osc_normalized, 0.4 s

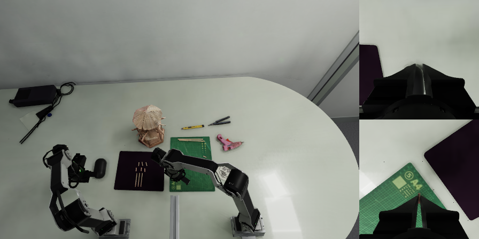R 209 24 58, 4 4 -100, 60 80 6, 3. L 192 428 95, -1 0 -100, 2 100 0, 12. Camera -106 -19 1015, 56 0 -83, -2 -100 -2

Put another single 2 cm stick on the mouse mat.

[0.077, 0.330, -0.004, 0.023, -0.041, 0.371, 1.00, 0.000, 0.000, 0.000, 0.000, 0.000, 0.000, 0.73]
